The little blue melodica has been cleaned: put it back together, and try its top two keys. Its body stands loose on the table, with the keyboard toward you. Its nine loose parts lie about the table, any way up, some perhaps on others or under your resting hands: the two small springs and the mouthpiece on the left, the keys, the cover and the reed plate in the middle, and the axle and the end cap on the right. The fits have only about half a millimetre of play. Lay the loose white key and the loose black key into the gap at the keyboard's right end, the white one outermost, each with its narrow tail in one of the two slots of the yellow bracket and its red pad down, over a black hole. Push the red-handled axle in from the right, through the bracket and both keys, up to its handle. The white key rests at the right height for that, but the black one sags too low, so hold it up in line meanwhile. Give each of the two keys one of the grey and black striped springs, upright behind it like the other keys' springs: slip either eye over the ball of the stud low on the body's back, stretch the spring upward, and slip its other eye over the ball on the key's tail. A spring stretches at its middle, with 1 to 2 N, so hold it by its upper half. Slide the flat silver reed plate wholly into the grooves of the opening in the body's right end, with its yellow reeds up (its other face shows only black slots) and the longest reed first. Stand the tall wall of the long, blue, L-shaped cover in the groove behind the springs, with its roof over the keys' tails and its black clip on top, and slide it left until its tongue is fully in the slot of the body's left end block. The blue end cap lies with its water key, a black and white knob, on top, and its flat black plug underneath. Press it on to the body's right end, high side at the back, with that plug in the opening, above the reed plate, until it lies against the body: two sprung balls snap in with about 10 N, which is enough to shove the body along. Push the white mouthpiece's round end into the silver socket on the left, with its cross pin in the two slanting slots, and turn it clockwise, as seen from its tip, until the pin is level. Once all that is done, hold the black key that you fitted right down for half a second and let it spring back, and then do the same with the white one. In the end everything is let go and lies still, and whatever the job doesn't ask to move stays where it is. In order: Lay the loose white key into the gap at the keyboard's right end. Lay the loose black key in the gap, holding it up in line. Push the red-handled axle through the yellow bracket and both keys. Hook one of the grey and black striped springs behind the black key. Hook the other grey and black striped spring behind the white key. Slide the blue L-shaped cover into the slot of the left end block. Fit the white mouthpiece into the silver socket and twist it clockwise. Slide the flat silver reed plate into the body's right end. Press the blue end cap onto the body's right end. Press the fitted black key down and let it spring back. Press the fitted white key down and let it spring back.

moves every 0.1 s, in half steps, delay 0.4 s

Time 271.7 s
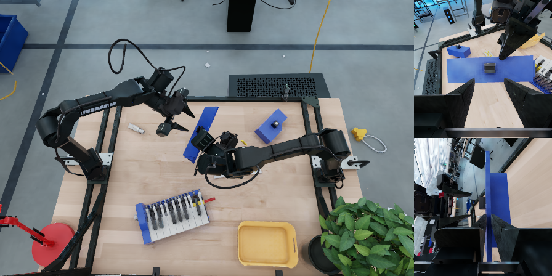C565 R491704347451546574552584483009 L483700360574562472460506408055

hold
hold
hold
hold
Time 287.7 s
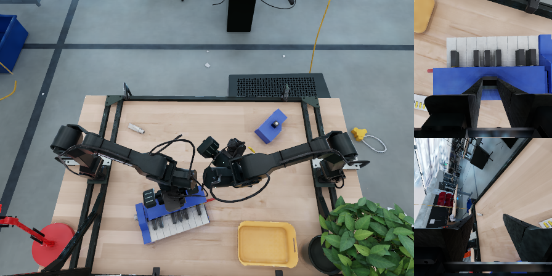C565 R496699338451546574553583484054 L467732296509594468404500471026

L493502499
L493500499
L494500496
L493502499
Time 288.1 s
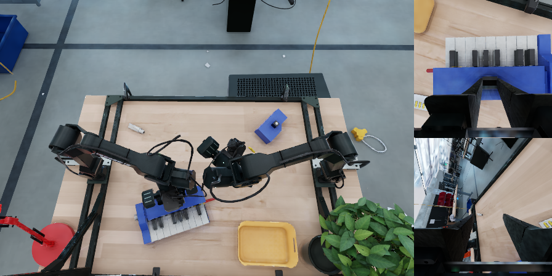C565 R496699338451546574553583484054 L466732295510594468404501471026

L496502500
hold
hold
hold
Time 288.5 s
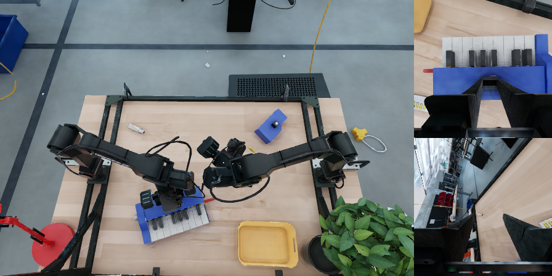C565 R496699338451546574553583484054 L464733295509594468404500471026

L498500501501500502514
L498500501501500502514
L500500500500500500511
hold
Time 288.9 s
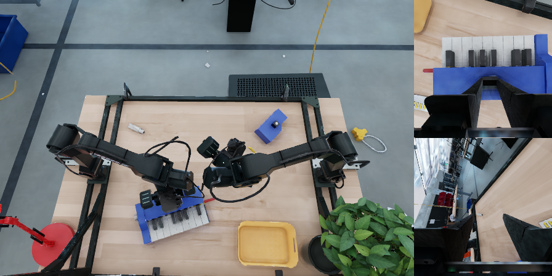C565 R496699338451546574553583484054 L464733295510594468404500471026

hold
hold
hold
L500486500
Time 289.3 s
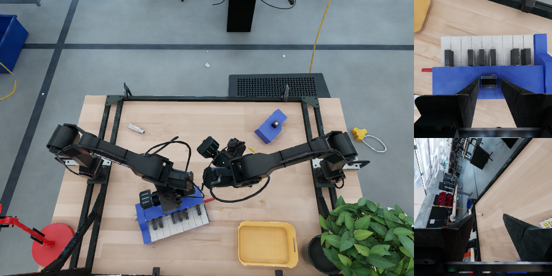C565 R496699338451546574553583484054 L464733295509595469404500471039

L500472500
L500464500500500500517
L500464500500500500517
L501478502502500499510
L501492502
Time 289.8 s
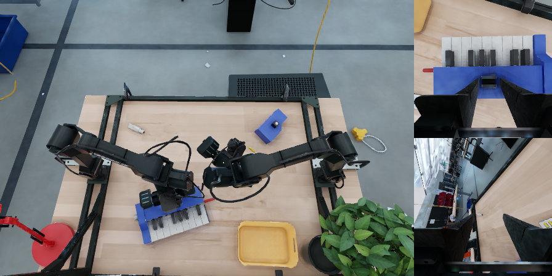C565 R496699338451546574553583484054 L464730295509595469404499471039

hold
hold
hold
hold
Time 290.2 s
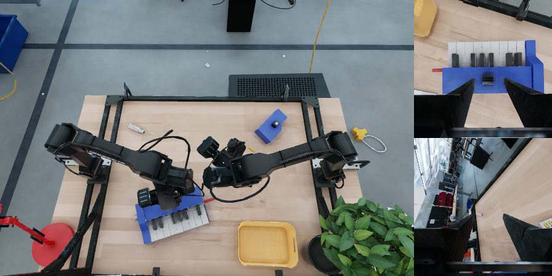C565 R496699338451546574553583484054 L464726295509595469404500471055

L489468515
L479432533
L475412543
L472414542
L486448523
L496482506
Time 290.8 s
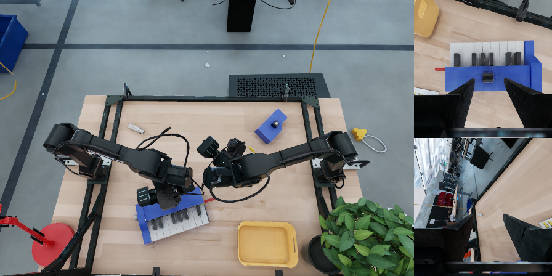C565 R496699338451546574553583484054 L462719298509595470404499471055

hold
hold
hold
L502502506
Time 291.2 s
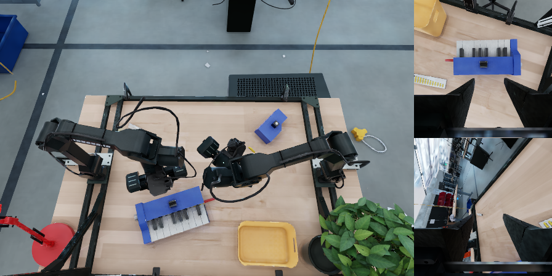C565 R496699338451546574553583484054 L459708303509595469404500472055

L507510525502494499500
L510520554504488500500
L513530581509482501500
L508538605511476500500
L499546624512472502500
